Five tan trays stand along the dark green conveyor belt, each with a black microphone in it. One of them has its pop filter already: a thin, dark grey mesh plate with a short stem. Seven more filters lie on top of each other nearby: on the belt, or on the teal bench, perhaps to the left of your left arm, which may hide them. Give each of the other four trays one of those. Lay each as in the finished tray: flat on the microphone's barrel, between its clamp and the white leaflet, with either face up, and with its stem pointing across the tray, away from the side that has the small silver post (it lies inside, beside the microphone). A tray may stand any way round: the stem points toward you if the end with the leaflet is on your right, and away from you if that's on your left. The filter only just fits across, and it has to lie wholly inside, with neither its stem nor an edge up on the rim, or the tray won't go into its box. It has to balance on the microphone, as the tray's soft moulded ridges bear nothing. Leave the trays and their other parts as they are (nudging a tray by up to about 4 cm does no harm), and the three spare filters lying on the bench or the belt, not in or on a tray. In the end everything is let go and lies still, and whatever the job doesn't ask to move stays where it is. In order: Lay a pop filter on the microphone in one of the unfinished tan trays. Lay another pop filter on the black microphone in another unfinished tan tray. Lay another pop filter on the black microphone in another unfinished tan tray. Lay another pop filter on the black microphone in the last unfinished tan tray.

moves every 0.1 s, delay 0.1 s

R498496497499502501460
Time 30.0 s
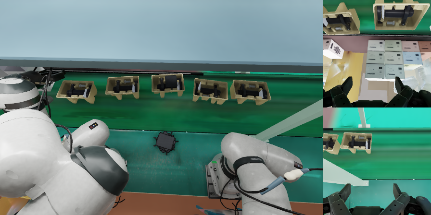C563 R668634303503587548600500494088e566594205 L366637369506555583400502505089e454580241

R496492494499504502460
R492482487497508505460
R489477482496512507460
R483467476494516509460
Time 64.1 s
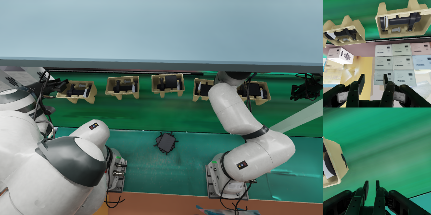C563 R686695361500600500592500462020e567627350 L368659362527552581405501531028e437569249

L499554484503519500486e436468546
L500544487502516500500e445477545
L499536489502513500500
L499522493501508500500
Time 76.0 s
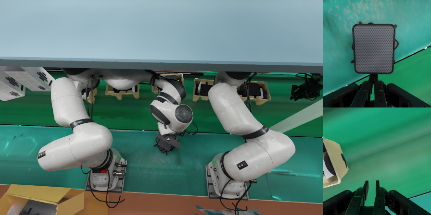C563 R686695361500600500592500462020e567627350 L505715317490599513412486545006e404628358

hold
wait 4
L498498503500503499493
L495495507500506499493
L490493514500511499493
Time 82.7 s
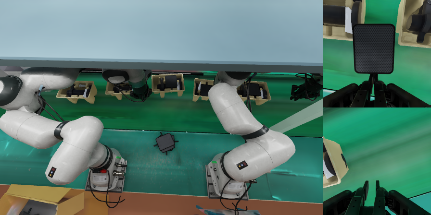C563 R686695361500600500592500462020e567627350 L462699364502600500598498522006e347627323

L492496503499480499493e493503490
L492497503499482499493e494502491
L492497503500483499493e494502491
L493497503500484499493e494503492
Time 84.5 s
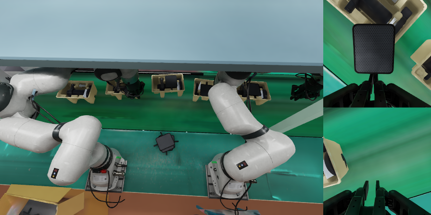C563 R686695361500600500592500462020e567627350 L455697367505600500573497569006e343628316

hold
L497500502500503500493
L494500505500505500493
L488500512500510500493e499488493
L484501516500515501493e499484493
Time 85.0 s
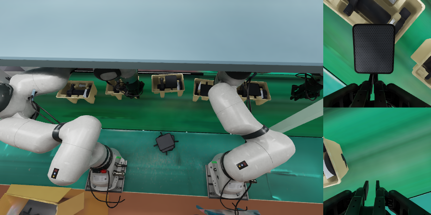C563 R686695361500600500592500462020e567627350 L453697369505600500578497562006e343628315

L477501522499520501493
L473501525499524501493
L470502526499525501493
L469502525500525501493e498495492
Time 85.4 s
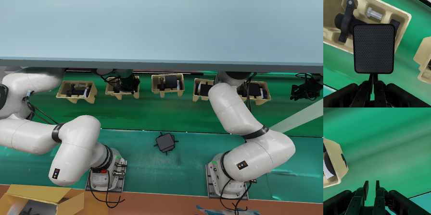C563 R686695361500600500592500462020e567627350 L442697379502600498594499533006e342625312

L473502521501520502493e499490493
L477502518500516502493
L487502510500511501493
L491502507500507500493
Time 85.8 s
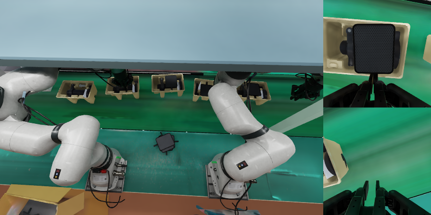C563 R686695361500600500592500462020e567627350 L432698385500600498600501510006e341624310

L496501504500504500493
L498501502e501495499
Le502494500
hold
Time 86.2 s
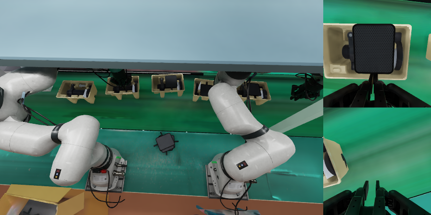C563 R686695361500600500592500462020e567627350 L431698386500600498600500506006e341624310

hold
hold
hold
hold
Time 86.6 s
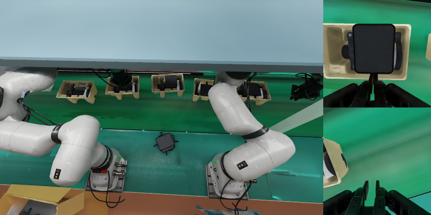C563 R686695361500600500592500462020e567627350 L431698386500600498600500506006e341623310

hold
hold
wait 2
L499505500
L498510499
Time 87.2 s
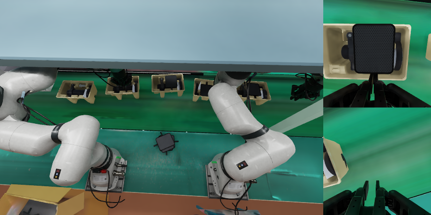C563 R686695361500600500592500462020e567627350 L431698386500600498600501506006e341623310

L498513500
L498512500501501500493
L499514500
L499517500
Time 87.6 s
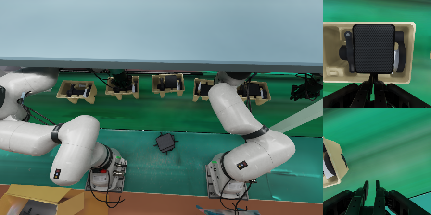C563 R686695361500600500592500462020e567627350 L430704386499600498600501505006e341624310

L500516500e499501499
L501511500e500499500
L500506500
L500504500
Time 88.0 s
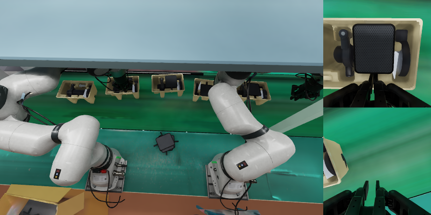C563 R686695361500600500592500462020e567627350 L430709386500600498600501505006e341624310

L500503500501500500514
L501502501501500500513
L500500500500500500512
hold
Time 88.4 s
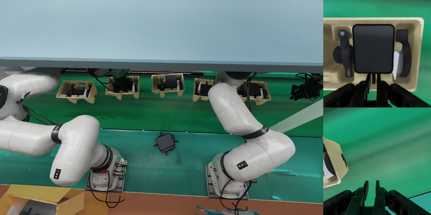C563 R686695361500600500592500462020e567627350 L430709386500600498600500505020e341624310

hold
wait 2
L500488501e500497498
L500463501e501488495
L499454500e502483494
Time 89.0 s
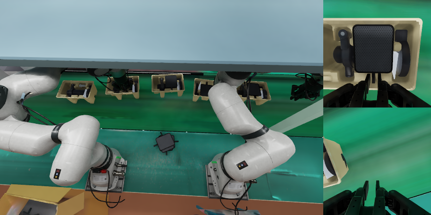C563 R686695361500600500592500462020e567627350 L431701387500600498600500505020e341623309

L497472498e501487494
L499497498
L501505499
hold
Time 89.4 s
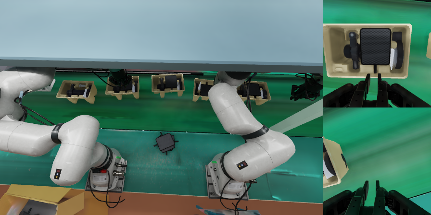C563 R686695361500600500592500462020e567627350 L430697386500600497600500505020e341620309

hold
hold
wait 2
L508503496500502500500e501501504
L530509482500510501500e506505516
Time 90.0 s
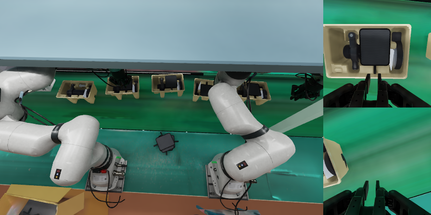C563 R686695361500600500592500462020e567627350 L431697386500600498600500504020e342621311

L558518461499520502500e514510534
L580525439499528504500e524517552
L584527422499533504500e534521560
L578526406500537503500e542524560
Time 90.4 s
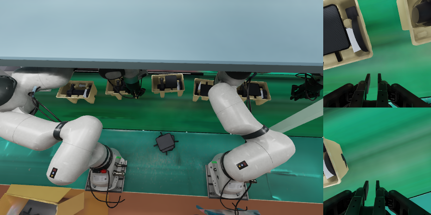C563 R686695361500600500592500462020e567627350 L459706362494600497593505464020e351625326

L564524394500539502500e548525555
L547520391501538502500e553524549
L531515398501535501500e554523542
L516511412501530500500e550519532
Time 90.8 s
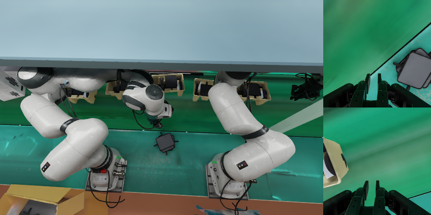C563 R686695361500600500592500462020e567627350 L480714317491600503558507419020e370633346

L505507434501522499500e537516520
L500504463501512499500e519511509
L499501488500504499500e504506502
hold
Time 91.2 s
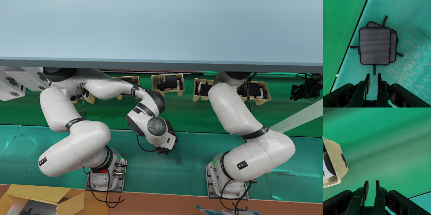C563 R686695361500600500592500462020e567627350 L482716298493600506539508408020e383637354

hold
hold
L501500498
hold
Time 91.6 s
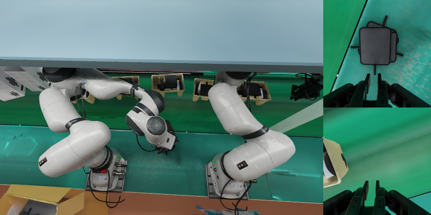C563 R686695361500600500592500462020e567627350 L482716299493600505539508408020e383638353

hold
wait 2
L500508502500500498500e493501497
L499523503501501494500e480501491
L496527502501501492500e474501488
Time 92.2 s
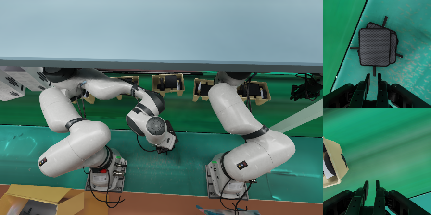C563 R686695361500600500592500462020e567627350 L483719299496600506539507408020e380638352

L494514500500501495500e479499490
L498501502
L502499501
hold
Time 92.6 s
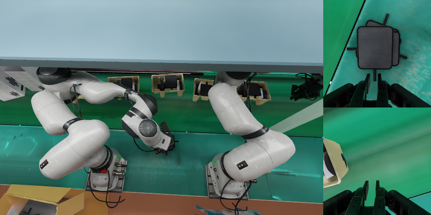C563 R686695361500600500592500462020e567627350 L482723299501600506539505408020e375639350

hold
L497499502
L498499501
hold
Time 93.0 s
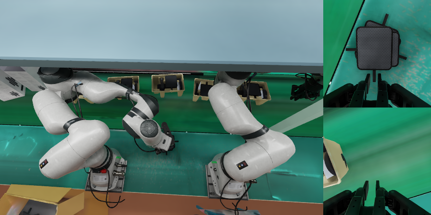C563 R686695361500600500592500462020e567627350 L481723300501600506539505408020e376639350

hold
hold
hold
L501505500e504500502
L501513501e505501503
